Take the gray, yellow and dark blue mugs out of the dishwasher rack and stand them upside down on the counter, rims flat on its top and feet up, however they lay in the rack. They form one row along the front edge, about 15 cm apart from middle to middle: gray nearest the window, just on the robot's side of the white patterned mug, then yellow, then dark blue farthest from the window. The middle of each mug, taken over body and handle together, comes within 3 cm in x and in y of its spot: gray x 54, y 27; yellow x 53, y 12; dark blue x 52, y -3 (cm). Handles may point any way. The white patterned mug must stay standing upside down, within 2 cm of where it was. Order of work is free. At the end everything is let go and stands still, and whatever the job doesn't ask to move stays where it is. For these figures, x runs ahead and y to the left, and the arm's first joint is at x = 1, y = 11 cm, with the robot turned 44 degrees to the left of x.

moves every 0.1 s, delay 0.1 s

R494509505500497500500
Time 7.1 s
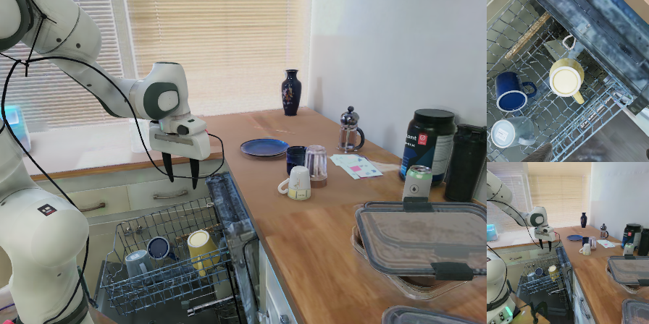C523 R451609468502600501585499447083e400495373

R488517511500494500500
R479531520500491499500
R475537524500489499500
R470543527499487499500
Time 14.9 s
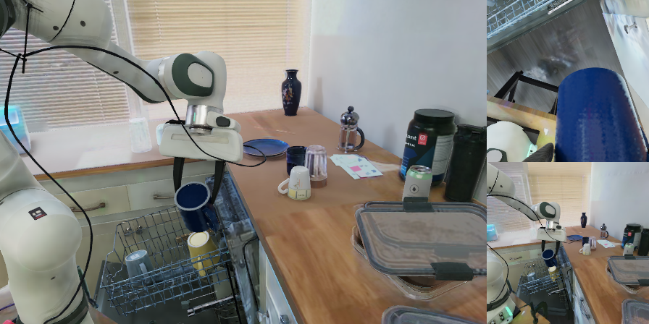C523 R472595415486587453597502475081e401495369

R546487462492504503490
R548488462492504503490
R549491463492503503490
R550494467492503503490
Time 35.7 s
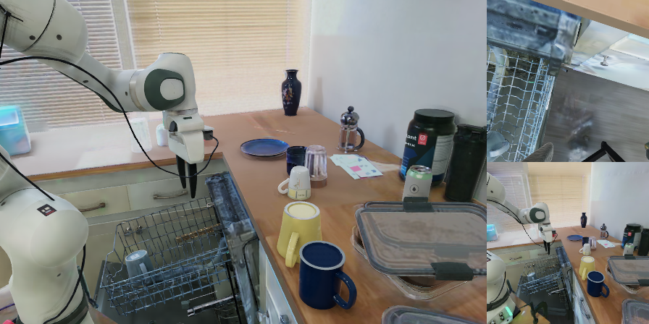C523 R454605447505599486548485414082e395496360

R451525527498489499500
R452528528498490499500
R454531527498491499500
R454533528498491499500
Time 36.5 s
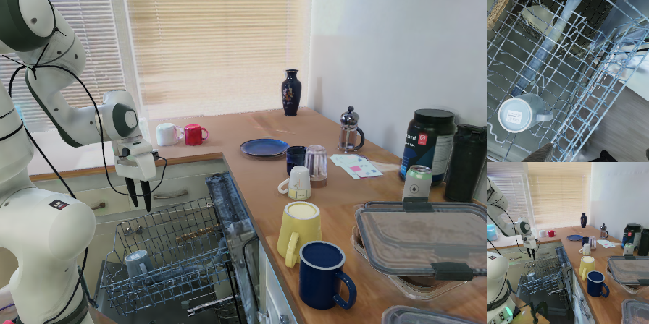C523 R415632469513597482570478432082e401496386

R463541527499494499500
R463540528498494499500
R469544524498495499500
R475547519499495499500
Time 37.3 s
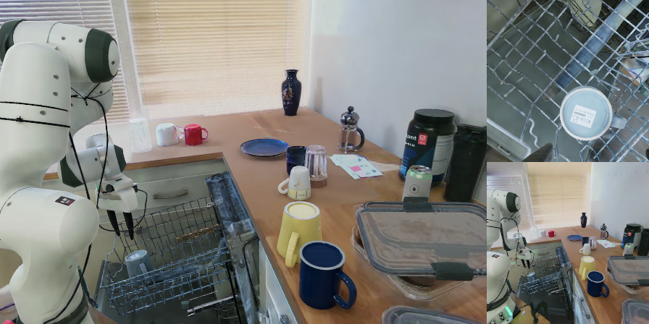C523 R395667481517597481577475442082e408512422

R502509500
R502502501
hold
hold
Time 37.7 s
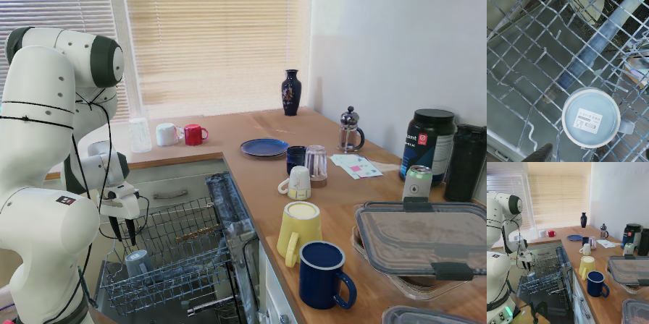C523 R396669481517597481577475441082e408514426

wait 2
R505509500500499499500
R508519501
R508526501501500500500
R507525502
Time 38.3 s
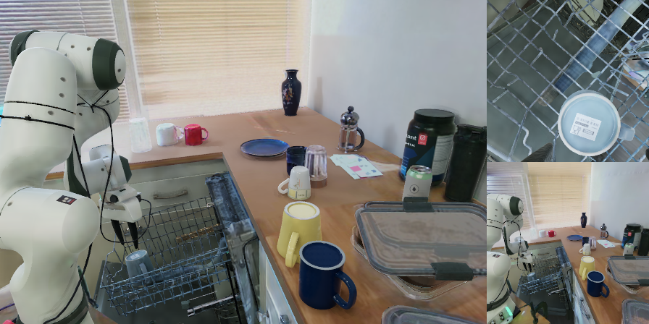C523 R398676481518597481577475442082e408517428

R506518501
R504515501501499499500
R502513500
R501511499
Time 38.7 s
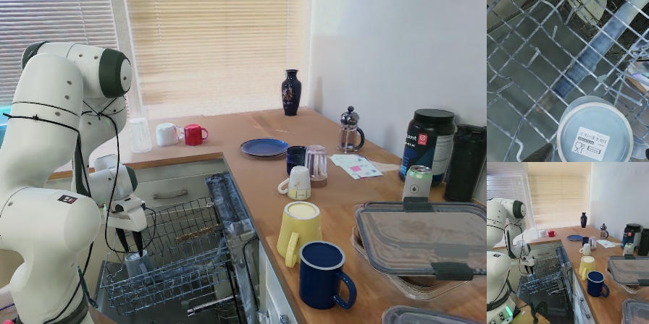C523 R400682480519597483578475442082e409522433

R502509500
R502508500
R501507500
R500504500
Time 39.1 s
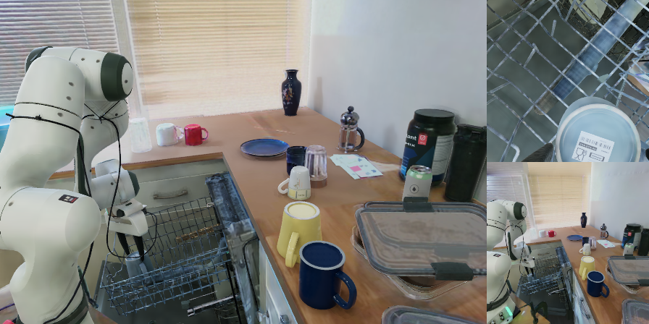C523 R401685480519597483578475442082e409523435

hold
hold
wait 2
R500501500500500500460
R500501500500500500460
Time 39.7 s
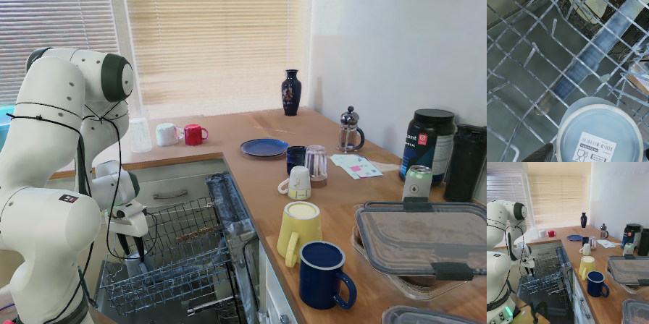C523 R401685480519597483578475442076e409524435

R500501500500501500460
R500501500500501500460
R500501500500500500460
hold
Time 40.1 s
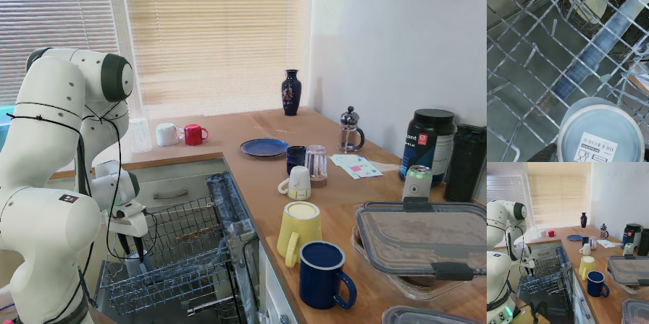C523 R401685480519597483578475442076e408522433

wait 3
R499489499
R497478498
R495465496
R495460495
R494456493
R493451493
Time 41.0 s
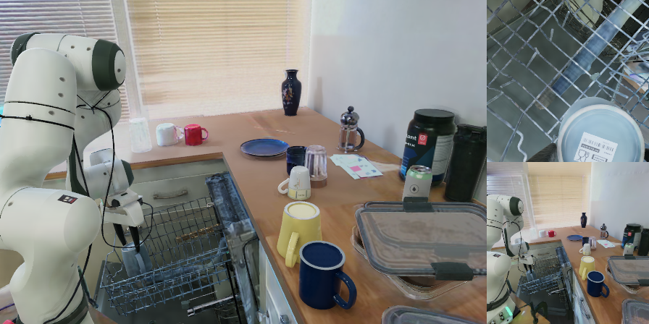C523 R399671479519597483578475442076e407513423

R493441492
R493435491
R500434488500503501490
R507436484500505501490
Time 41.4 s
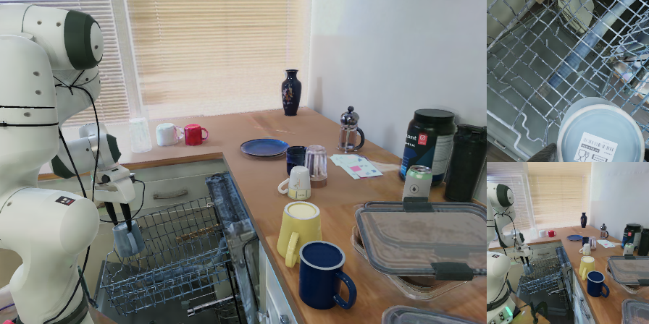C523 R397646477518597484576475440076e403502404

R521443480501507501490
R528448478502509501490
R537454476503511502490
R541458474503512502490
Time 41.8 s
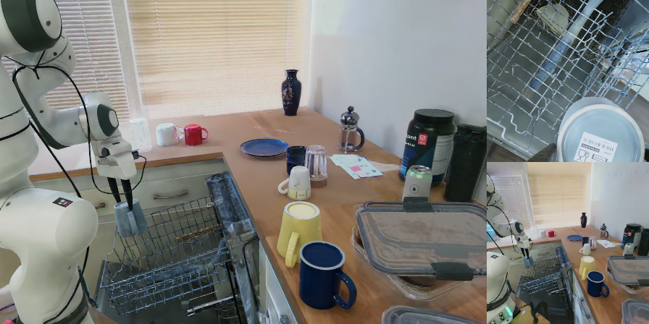C523 R408624469515598484567478429076e398495380

R542460475503512502490
R541461475503512502490
R543461477503513502490
R545463477503513501490
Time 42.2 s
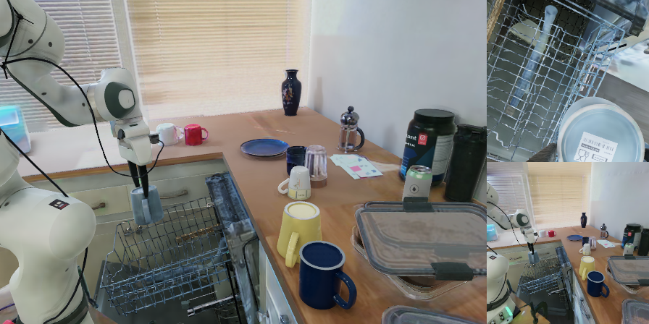C523 R427608459510599487552483416076e394496363

R548467480503512501490
R550469481503511501490
R554474484503511502490
R555476486503511502490
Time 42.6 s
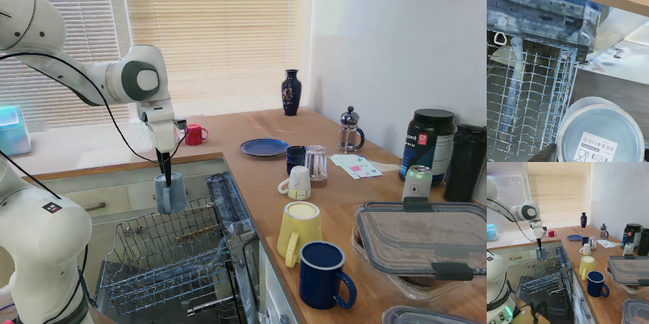C523 R449596452506599490535489407076e393497357

R558482489503511501490
R559485492502510501490
R559491495502509501490
R560492497502509501490
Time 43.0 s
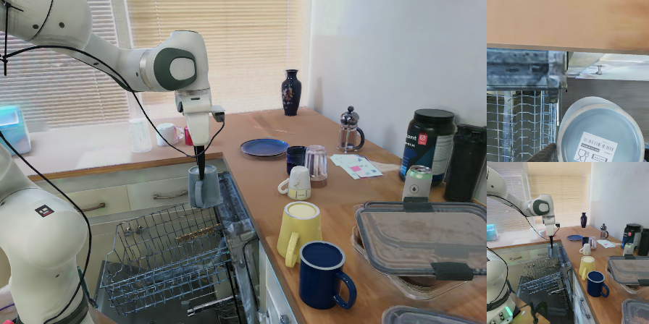C523 R474590448503600494520493402076e398495363

R561495499502509501490
R561497500503508501490
R561498502503508501490
R560497501503508501490
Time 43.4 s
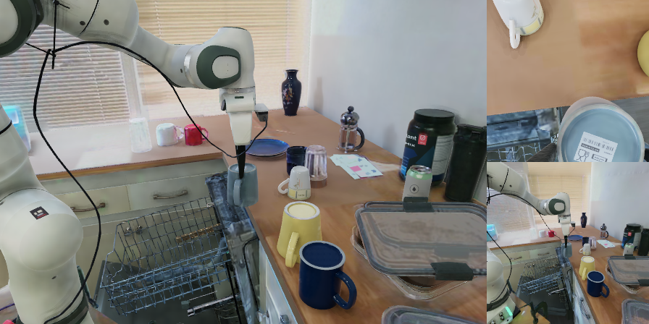C523 R501590447502600496505496400076e410495375

R552503502503507501490
R544511502502506502490
R526521502501503501490
R514523503502501501490
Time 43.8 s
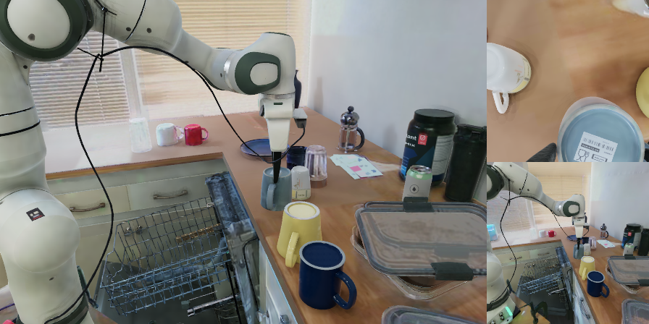C523 R521596447500600498496498400076e421498385

R501518502
R499511501
R499503501
R499499502
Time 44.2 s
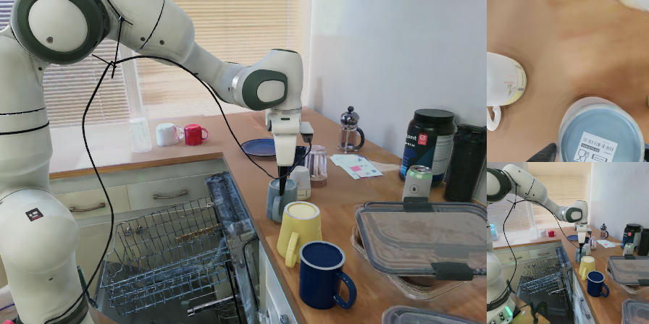C523 R521603447500600499496499400076e424499388

R499497502
R499497502
R499497501
R499497501
R499497501
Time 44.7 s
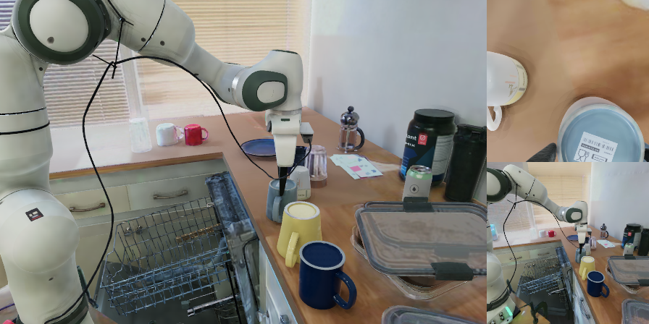C523 R521602447500600500496500400076e424499388

R498498500
R498499500
hold
hold
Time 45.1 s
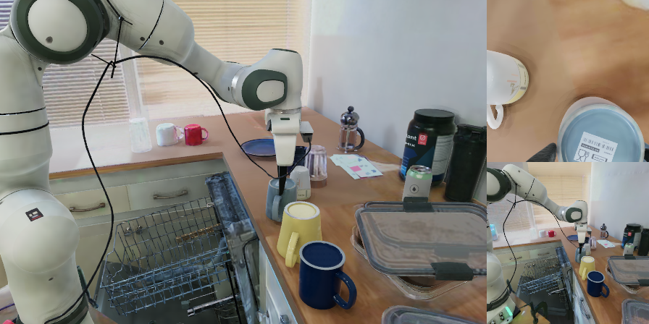C523 R521602447499600500496500400076e424499388

hold
R500503500
R500506500
R501506500
R501506501
R501507501
R501506501
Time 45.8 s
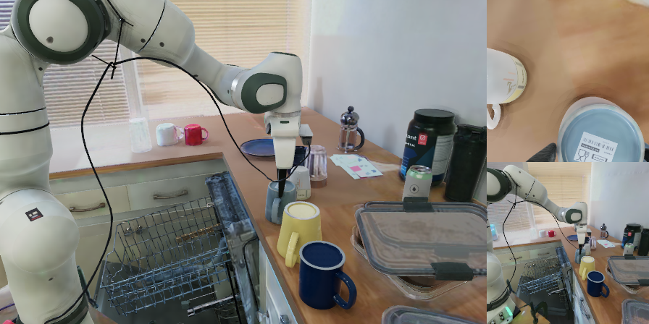C523 R520604447499600500496500400076e424499388

R502507501
R500500500
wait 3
R500500500500500500514
R500500500500500500508
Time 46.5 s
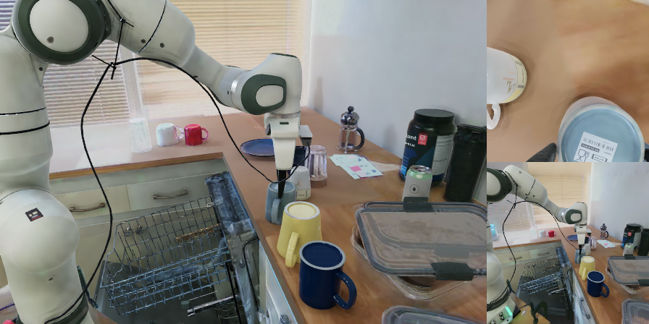C523 R521604447499600500496500400076e424499388

R500500500500500500507
hold
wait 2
R501490500
R501480500
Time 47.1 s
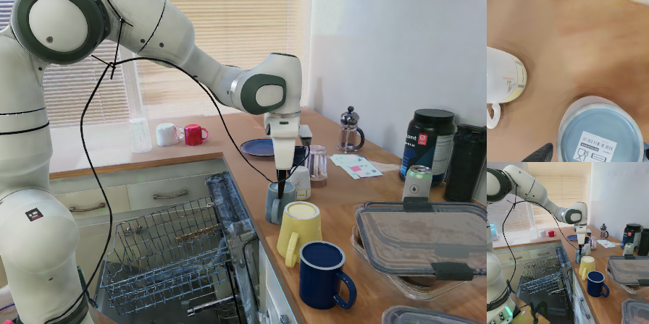C523 R521604447500600500496500400082e424499388

R499463499
R498455498
R499454499
R500459500
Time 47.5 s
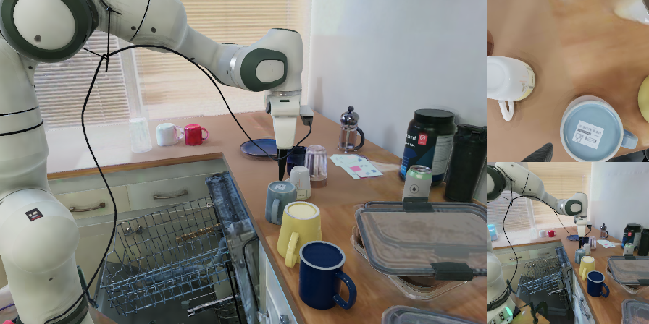C523 R521586447500600501496501400082e421498385

R500471500
R500478499
R499490499
R500497499
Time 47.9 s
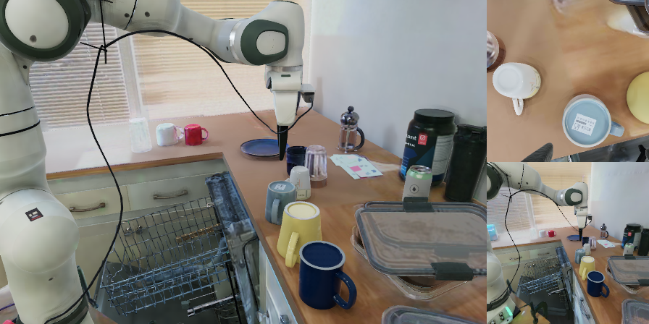C523 R521577447499600500496500400082e420497384

hold
hold
hold
hold
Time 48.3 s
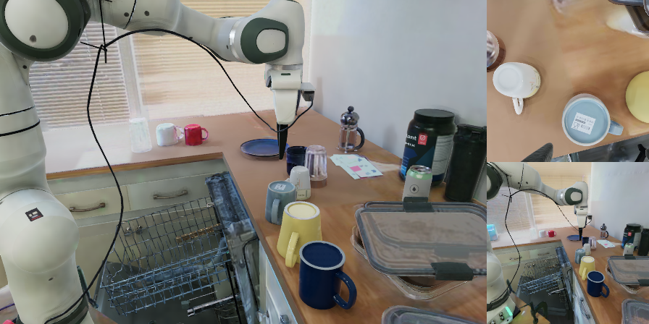C523 R521577447499600500496500400082e420497384

hold
hold
hold
hold
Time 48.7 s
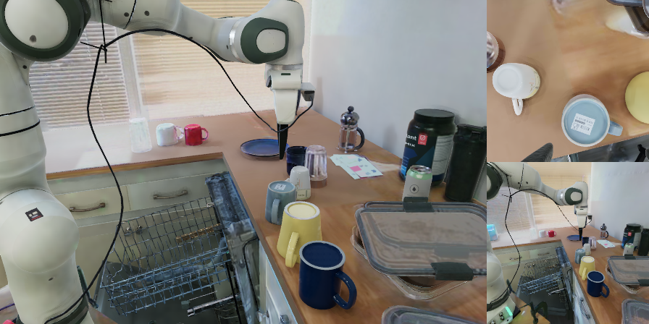C523 R521577447499600500496500400082e420497384

hold
hold
hold
hold
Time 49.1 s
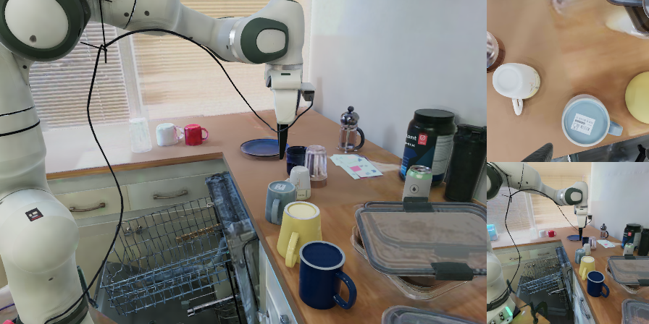C523 R521577447499600500496500400082e420497384

hold
hold
hold
